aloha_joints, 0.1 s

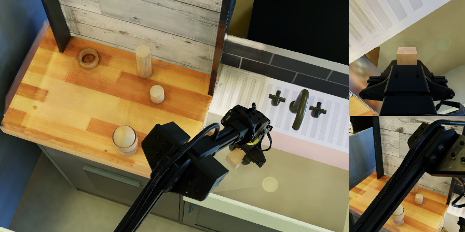R joints -24 48 -1 2 44 4, 348 -160 71, -2 1 -100, -49 -87 0, 29. Camera 15 -132 1011, 36 13 -93, 33 -94 0
[-0.427, 0.837, -0.021, 0.033, 0.761, 0.064, 0.52]

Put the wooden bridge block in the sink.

[-0.443, 0.888, -0.054, 0.034, 0.737, 0.052, 0.00]
